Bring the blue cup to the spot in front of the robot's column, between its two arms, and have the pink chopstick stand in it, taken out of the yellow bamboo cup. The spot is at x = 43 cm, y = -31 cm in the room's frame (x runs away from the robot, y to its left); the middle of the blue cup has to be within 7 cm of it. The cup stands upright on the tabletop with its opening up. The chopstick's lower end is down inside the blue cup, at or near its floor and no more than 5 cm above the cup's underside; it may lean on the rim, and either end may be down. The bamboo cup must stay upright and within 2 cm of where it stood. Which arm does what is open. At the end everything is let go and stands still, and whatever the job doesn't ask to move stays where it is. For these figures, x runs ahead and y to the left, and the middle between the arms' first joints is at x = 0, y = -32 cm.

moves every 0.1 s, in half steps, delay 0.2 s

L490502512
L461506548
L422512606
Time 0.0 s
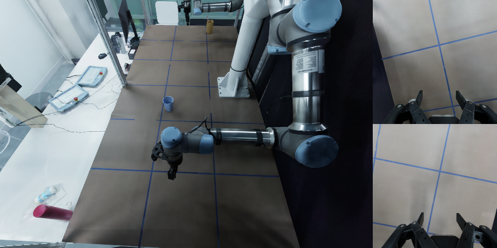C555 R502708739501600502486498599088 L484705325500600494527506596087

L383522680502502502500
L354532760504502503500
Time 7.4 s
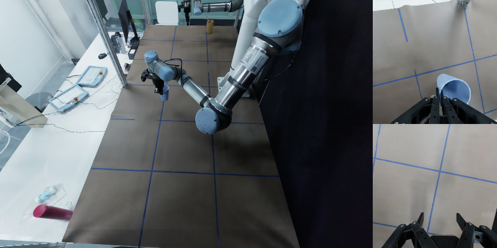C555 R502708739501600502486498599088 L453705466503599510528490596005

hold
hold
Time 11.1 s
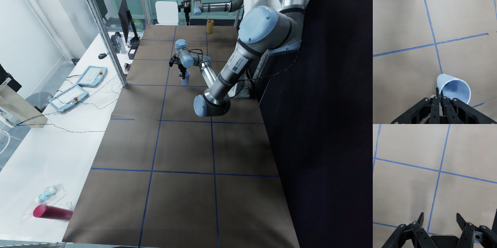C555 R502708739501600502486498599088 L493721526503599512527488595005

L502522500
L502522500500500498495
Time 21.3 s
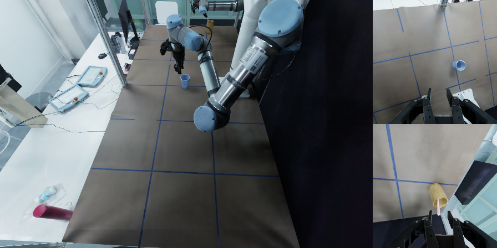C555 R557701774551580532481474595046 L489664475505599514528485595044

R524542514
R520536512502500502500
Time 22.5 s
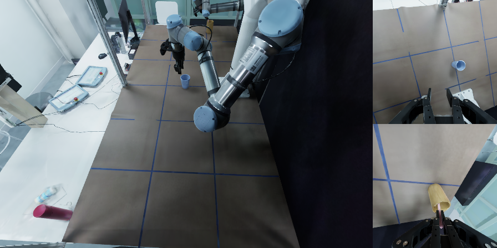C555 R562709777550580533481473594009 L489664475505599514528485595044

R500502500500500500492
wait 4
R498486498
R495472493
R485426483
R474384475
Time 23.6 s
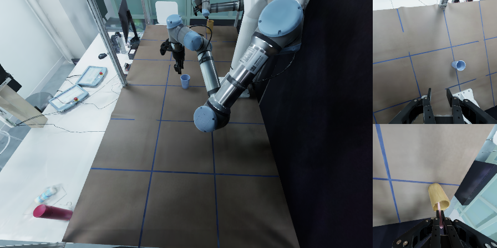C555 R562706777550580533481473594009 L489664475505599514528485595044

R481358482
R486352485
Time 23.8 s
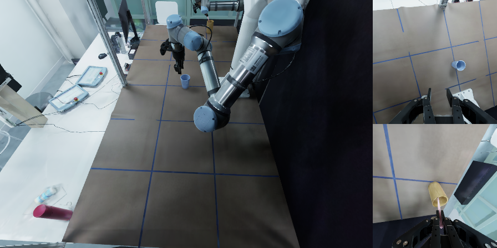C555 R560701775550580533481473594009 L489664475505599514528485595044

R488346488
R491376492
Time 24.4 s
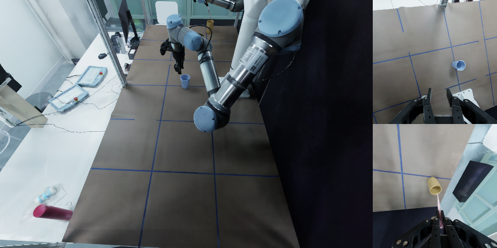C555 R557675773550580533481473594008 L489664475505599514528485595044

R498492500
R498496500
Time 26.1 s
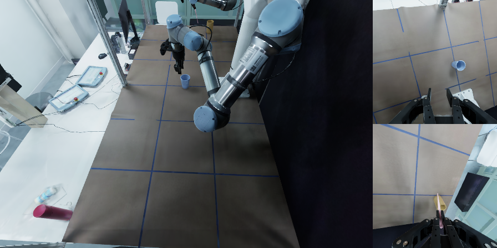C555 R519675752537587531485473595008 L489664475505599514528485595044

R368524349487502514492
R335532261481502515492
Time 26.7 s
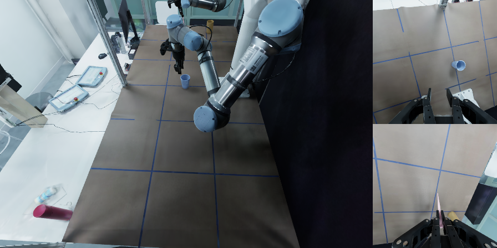C555 R488680716528593522488480597008 L489664475505599514528485595044

R399524200473504503492
R427518261477504502492
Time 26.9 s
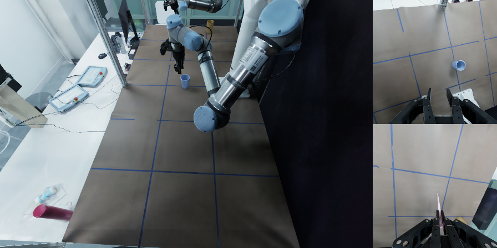C555 R479682699525595517489485598008 L489664475505599514528485595044

R445514305482502501492
R444514200472504497492
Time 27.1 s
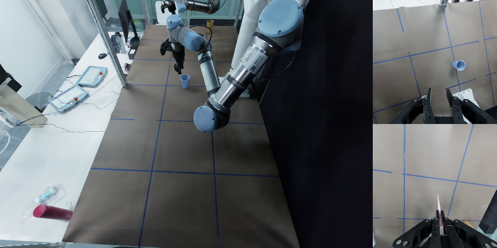C555 R474684685525596513490490599008 L489664475505599514528485595044

R462510258478504496492
R470504129467506492492
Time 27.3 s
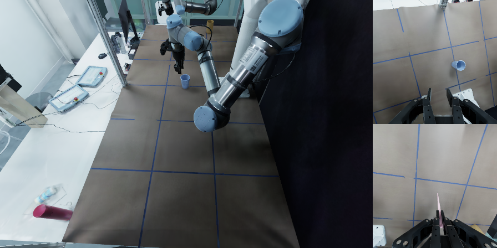C555 R469685671524597508491494599008 L489664475505599514528485595044

R484500201473506491492
R494500271479504492492
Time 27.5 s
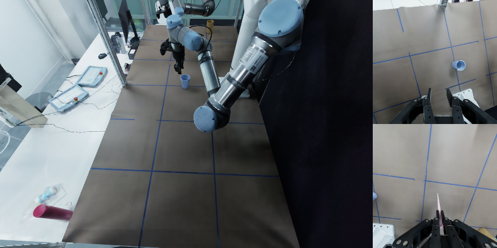C555 R466685655525597503492499600008 L489664475505599514528485595044

R517488200474504487492
R519490268480504488492
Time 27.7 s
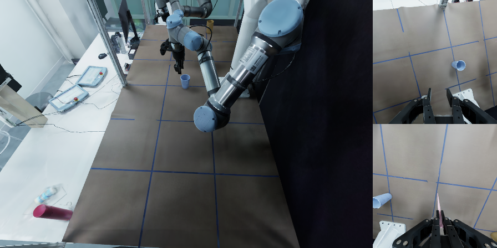C555 R465685635526596497493505600008 L489664475505599514528485595044

R546474175471504483492
R542478243476504486492
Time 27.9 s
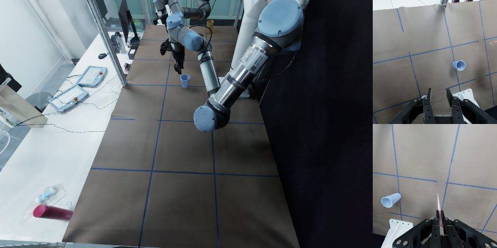C555 R465685620528596492494510599008 L489664475505599514528485595044

R569462193473504479492
R557468268481504482492
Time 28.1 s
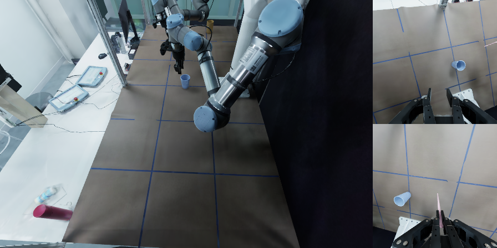C555 R466684608530595488495514599008 L489664475505599514528485595044

R578458246480504478492
R584454259480502478492
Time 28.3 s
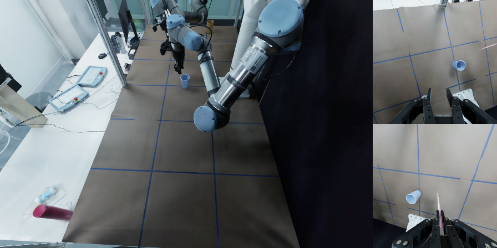C555 R469683591533593483496520598008 L489664475505599514528485595044

R568462313485502483492
R559468352486500485492
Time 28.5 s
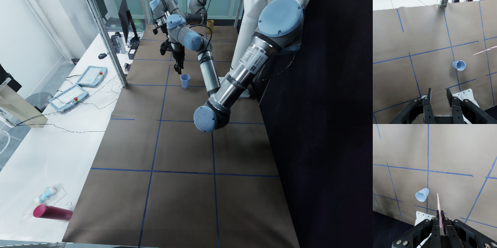C555 R473681576537591479498524597008 L489664475505599514528485595044

R539478407492500490492
R524488445495500493492
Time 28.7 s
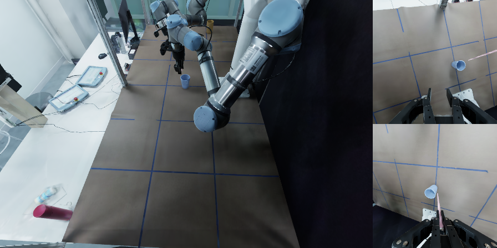C555 R478677559541587474500529596008 L489664475505599514528485595044

R513494470
R507498485
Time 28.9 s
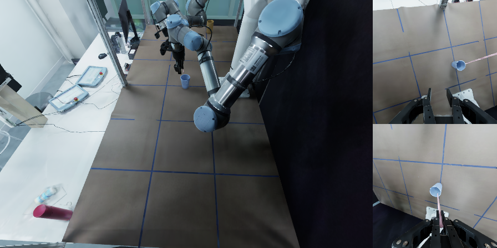C555 R481676554543586473500530595008 L489664475505599514528485595044

R503498492
R503500496
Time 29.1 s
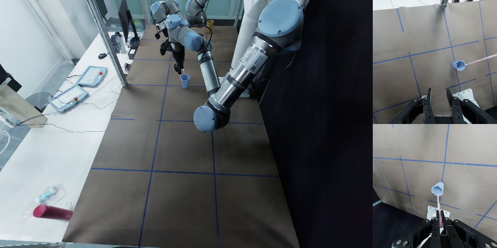C555 R482675551544585472500531595008 L489664475505599514528485595044

hold
hold
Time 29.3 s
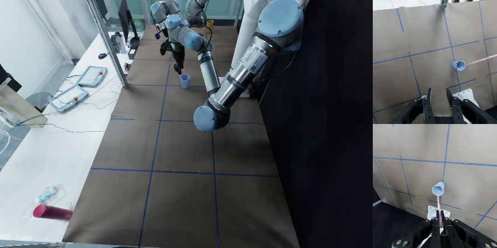C555 R482675550544585472500531595008 L489664475505599514528485595044

hold
hold
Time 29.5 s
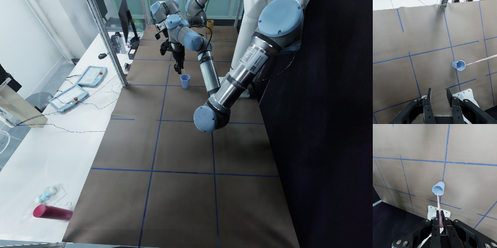C555 R482675550544585472501531595008 L489664475505599514528485595044

hold
R500512500
R500524498
R503536496
R503544496
R505550497
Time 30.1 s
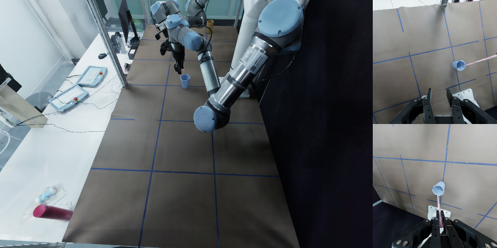C555 R483676549544585471501532595008 L489664475505599514528485595044

R505552497
R505550497
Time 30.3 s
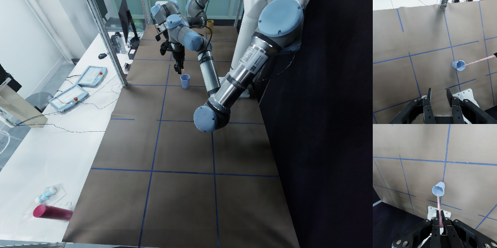C555 R483678549544585471501532595008 L489664475505599514528485595044

R505550497
R505550497
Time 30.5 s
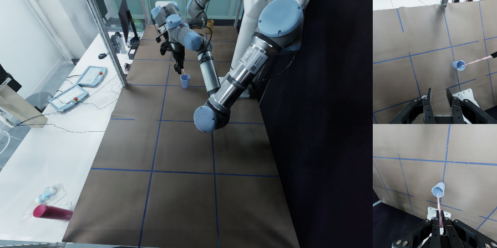C555 R483680549544585471501532595008 L489664475505599514528485595044

R505552497
R505552497
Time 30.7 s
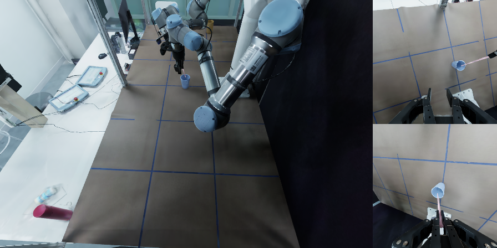C555 R483684548544585471501532595008 L489664475505599514528485595044

R505552497
R503552496
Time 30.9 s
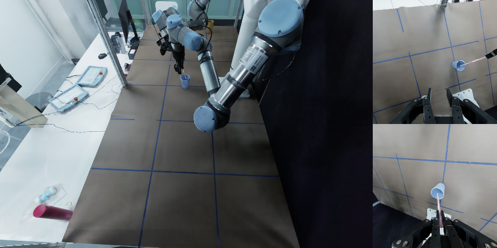C555 R484687548544585471501532595008 L489664475505599514528485595044

R503548496
R502546498
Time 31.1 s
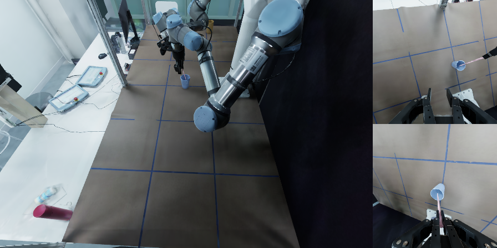C555 R484690547544585471501532595008 L489664475505599514528485595044

R502544498
R504542499
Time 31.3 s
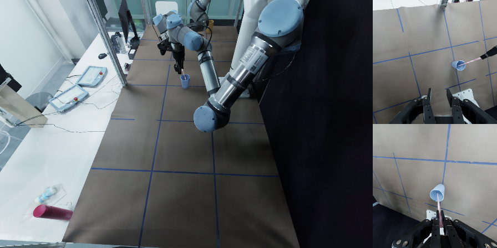C555 R484692547544585471501532595008 L489664475505599514528485595044

R504540499
R502536498
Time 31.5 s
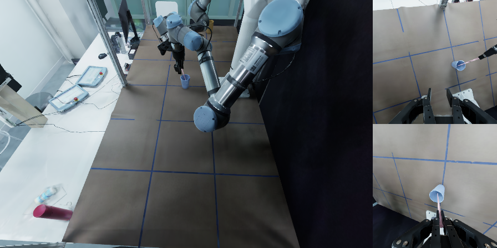C555 R485695546544585471501532595008 L489664475505599514528485595044

R502534500
R502530500
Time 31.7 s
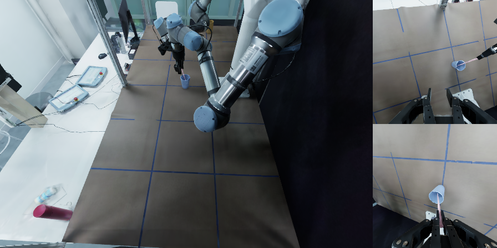C555 R485697546544585471501532595008 L489664475505599514528485595044

R502528500
R502524500
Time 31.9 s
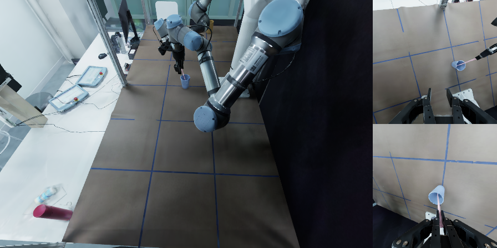C555 R485699546544585471501532595008 L489664475505599514528485595044

R502522500
R502520502
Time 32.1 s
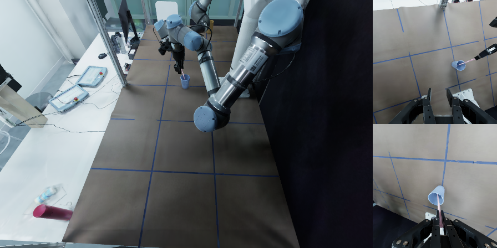C555 R485700546544585471501532595008 L489664475505599514528485595044

R500520502
R500518502
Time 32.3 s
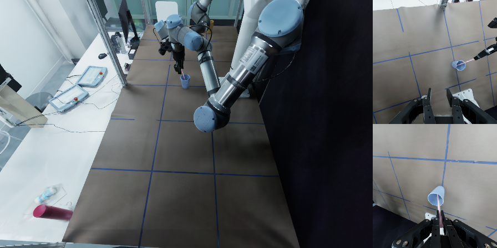C555 R485701545544585471501532595008 L489664475505599514528485595044

R500518502
R500516502
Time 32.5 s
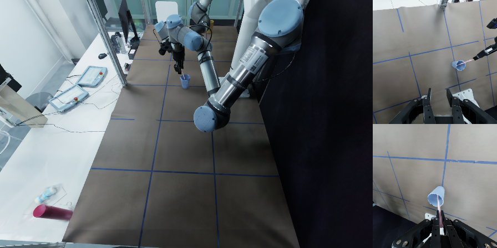C555 R485702545544585471501532595008 L489664475505599514528485595044

R500514502
R500512502
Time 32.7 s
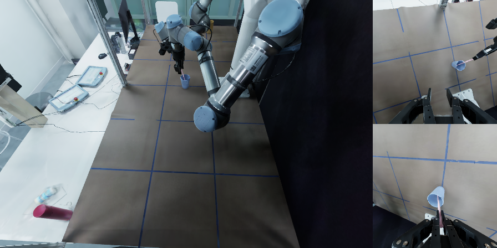C555 R485703545544585471501532595008 L489664475505599514528485595044

R500512502
R501510504
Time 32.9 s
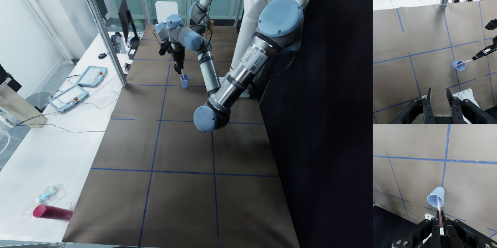C555 R485704545544585471501532595008 L489664475505599514528485595044

R501512504
R501512504
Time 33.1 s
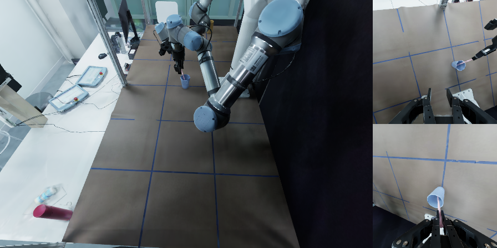C555 R485704545544585471501532595008 L489664475505599514528485595044

R500512502
R500512502
